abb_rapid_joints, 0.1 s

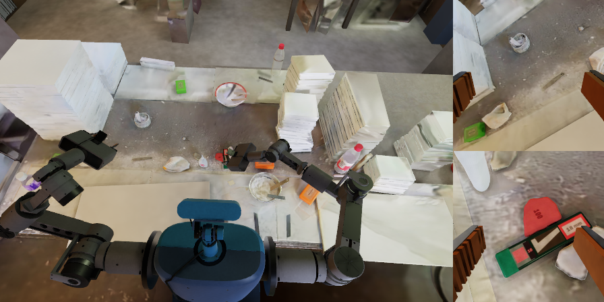R joints 8 71 -70 98 43 -22, 499 -32 66, 35 62 -70, 91 -41 9, 58. L joints -78 23 -116 -102 101 -18, 370 403 371, 77 0 -64, -35 -84 -41, 68. Camera -103 -46 1084, 53 2 -85, 4 -100 1
T_ROB_R: MoveAbsJ [8.4,70.5,-69.6,98.3,43.3,-22.3], vmax, fine, tool0;
T_ROB_R: g_MoveTo 57.6;
T_ROB_L: MoveAbsJ [-77.8,23.0,-116.1,-102.5,100.6,-17.9], vmax, fine, tool0;
T_ROB_L: g_MoveTo 68.0;

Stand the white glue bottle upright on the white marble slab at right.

T_ROB_R: MoveAbsJ [6.1,74.9,-70.9,96.7,35.6,-15.1], vmax, fine, tool0;
T_ROB_R: g_MoveTo 56.3;
